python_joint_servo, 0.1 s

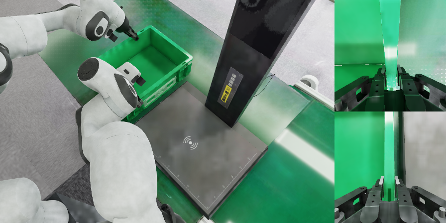R joints 39 49 20 -77 -44 132 33, 517 355 114, 39 2 -92, 0 -100 -2, 17. L joints 66 64 -52 -77 46 143 147, 732 633 117, 46 -1 -89, 0 100 -1, 17. Camera 276 -66 871, 33 35 -88, 72 -70 0
right.servo_j([0.678, 0.859, 0.346, -1.336, -0.773, 2.300, 0.584])
right.gripper.move(0.017)
left.servo_j([1.159, 1.124, -0.909, -1.343, 0.798, 2.502, 2.564])
left.gripper.move(0.017)

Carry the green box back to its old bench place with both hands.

right.servo_j([0.690, 0.880, 0.325, -1.315, -0.802, 2.303, 0.603])
right.gripper.move(0.000)
left.servo_j([1.149, 1.120, -0.916, -1.339, 0.808, 2.533, 2.543])
left.gripper.move(0.000)
